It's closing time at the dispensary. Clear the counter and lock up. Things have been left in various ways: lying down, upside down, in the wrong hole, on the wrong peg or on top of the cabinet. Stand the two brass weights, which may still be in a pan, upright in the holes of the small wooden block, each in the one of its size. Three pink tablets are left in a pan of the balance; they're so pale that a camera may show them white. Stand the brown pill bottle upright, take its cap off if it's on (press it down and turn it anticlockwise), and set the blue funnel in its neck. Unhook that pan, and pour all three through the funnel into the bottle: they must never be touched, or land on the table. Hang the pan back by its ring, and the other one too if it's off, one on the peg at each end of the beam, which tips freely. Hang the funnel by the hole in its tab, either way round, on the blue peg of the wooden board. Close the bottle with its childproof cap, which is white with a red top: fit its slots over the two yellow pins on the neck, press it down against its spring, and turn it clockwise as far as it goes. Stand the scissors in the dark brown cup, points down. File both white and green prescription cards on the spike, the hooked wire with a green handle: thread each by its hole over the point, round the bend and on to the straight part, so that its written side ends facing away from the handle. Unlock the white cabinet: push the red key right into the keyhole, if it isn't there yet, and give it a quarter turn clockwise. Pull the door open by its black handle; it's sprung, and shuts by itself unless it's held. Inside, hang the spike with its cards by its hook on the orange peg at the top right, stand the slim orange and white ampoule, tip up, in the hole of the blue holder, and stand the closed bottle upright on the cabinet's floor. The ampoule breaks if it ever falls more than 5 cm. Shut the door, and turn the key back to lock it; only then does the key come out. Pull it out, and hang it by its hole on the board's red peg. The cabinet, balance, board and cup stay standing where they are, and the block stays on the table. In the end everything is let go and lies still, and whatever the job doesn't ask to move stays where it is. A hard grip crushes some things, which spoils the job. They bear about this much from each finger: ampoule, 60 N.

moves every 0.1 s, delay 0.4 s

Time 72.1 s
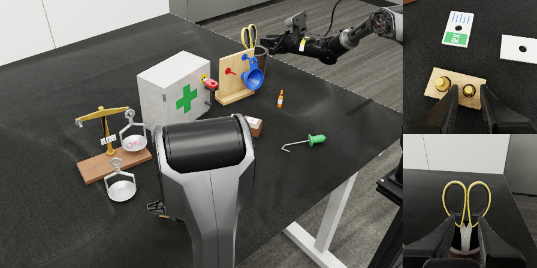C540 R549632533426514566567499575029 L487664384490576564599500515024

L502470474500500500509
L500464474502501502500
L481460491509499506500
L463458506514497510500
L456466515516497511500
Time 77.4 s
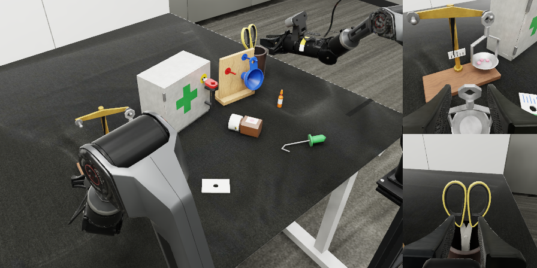C540 R549632533426514566567499575029 L448645399487534593599501514042

L500500500500500500494
L500500500500500500494
L500500500500500500504
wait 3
L499485500
L498471500499499501500
L488455503501493502500
L478447506503487503500
L470460509504482503500
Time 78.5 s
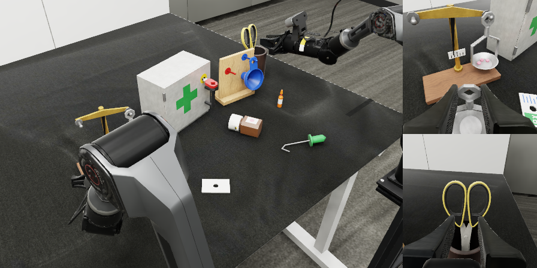C540 R549632533426514566567499575029 L448644399487535593599500514026

L468474511503479503500
L476488507502484502500
L479496507500485500500
L481502508499485498500
L482505509498486497500
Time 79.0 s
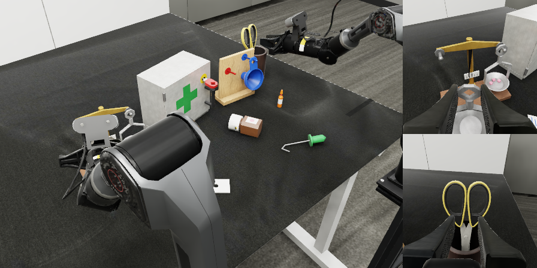C540 R549632533426514566567499575029 L441630402474532591596503526026

L486505508499489498500
L490504508499493498500
L493502508499495499500
L494501509499497499500
L495501508499497499500
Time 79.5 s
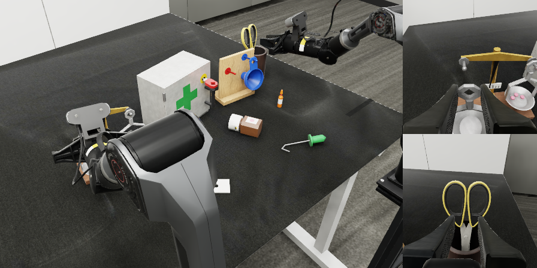C540 R549632533426514566567499575029 L433629405455533583588502547026

L495501508
L496501507500498500500
L497500505
L499500503
L500499502
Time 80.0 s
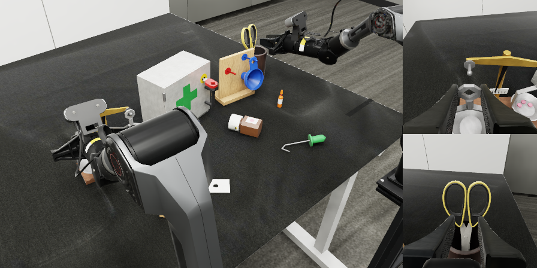C540 R549632533426514566567499575029 L430630408452534581586501551026

L500498501
L500498501
L500498501
L500498501
L500498501
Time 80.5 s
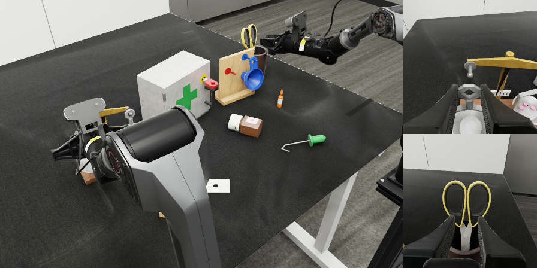C540 R549632533426514566567499575029 L430631409451535580586500552026

hold
hold
hold
hold
L498500505
L495499510
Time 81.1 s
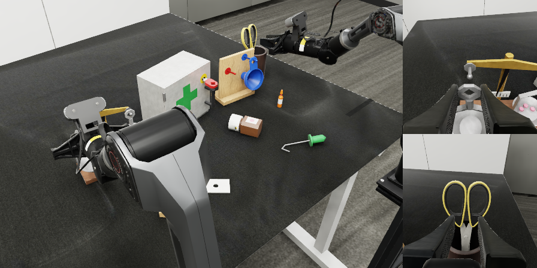C540 R549632533426514566567499575029 L430630410451534580586501552026

L493500512
L493502512
L494503510
L496503508
L496502507
L496502507500500499500
L496500508
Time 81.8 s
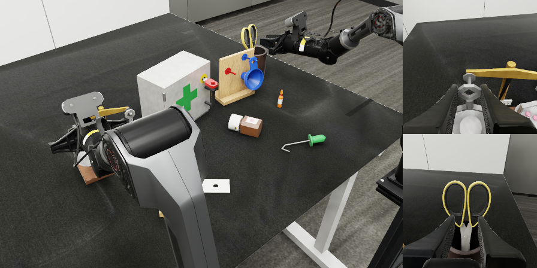C540 R549632533426514566567499575029 L427629414451534580586501552026

L496500507
L497502506
L498504505502500500500
L499506502
L500505501500500500500
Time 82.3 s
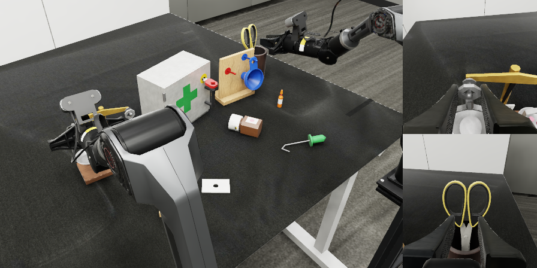C540 R549632533426514566567499575029 L425631416451535580585501552026

L500502500
hold
hold
hold
L500501500500500500517
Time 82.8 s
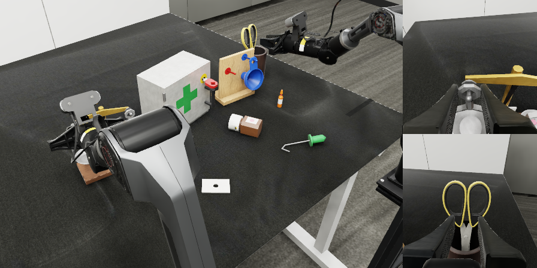C540 R549632533426514566567499575029 L425632418451534580585501552026

L500501500500500500517
L500501500500500500511
hold
hold
hold
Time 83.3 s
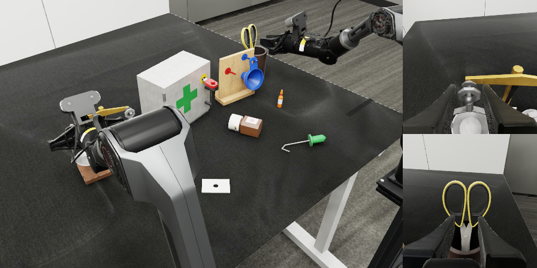C540 R549632533426514566567499575029 L425632418451534580585501552040

hold
hold
hold
hold
hold
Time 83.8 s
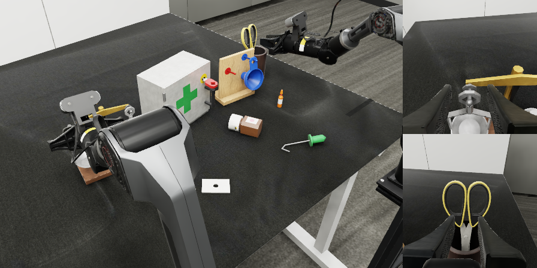C540 R549632533426514566567499575029 L425632418451534580585501552041

hold
hold
hold
hold
hold
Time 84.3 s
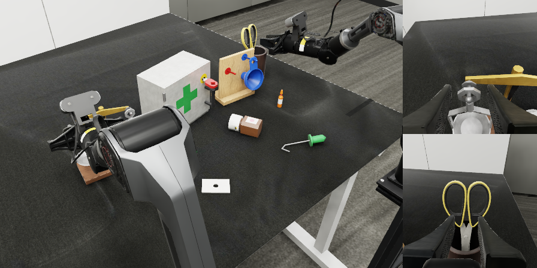C540 R549632533426514566567499575029 L425632418451534580585501552041

hold
R504490501499505497539 L505494487500500500525
R509480501498510493539 L510487475501499500525
R514470496497513490525 L513487467500498500513
R517465490497514489506 L513487467499498499500
R517469488497513490500 L510491470
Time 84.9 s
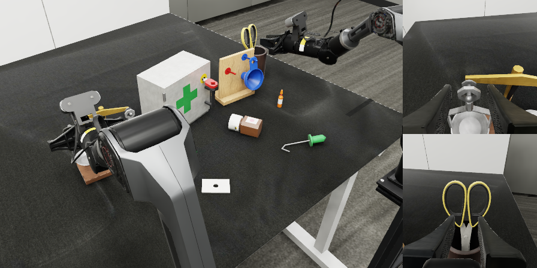C540 R549632533427515566567499574043 L425632417451535580585501552053

R515479478494511489500 L516487477497498495500
R513489468492509487500 L525482482495499492500
R511495467491507488500 L526480486495499491500
R505504464490503488500 L529477497496501489500
R501511462489500489500 L528476505497501488500
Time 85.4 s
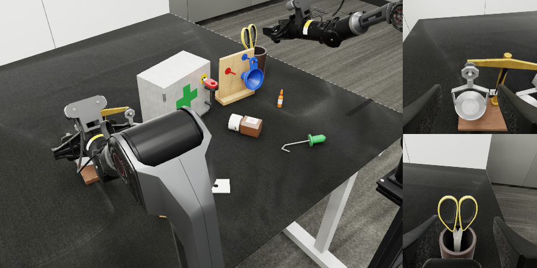C540 R554618529442526577578491562067 L431628406451536579585500553065

R498516458489498489500 L529472512498502487500
R499513470492498491500 L521476509499501490500
R497514471492496492500 L523480509499503490500
R495517469492495492500 L526482509498504489500
R493521462490493491500 L532480512498506488500
